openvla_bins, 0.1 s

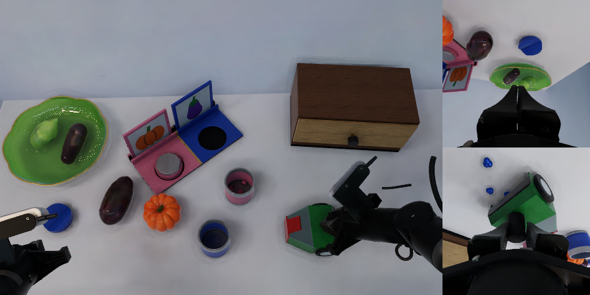R 220 147 808, -37 12 92, -69 63 -36, 24. L -307 167 672, -10 -18 98, -96 28 -5, 0. Camera 855, -2 -49 -87

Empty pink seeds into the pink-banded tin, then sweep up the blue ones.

135 128 128 128 128 128 23 128 128 128 128 128 128 0
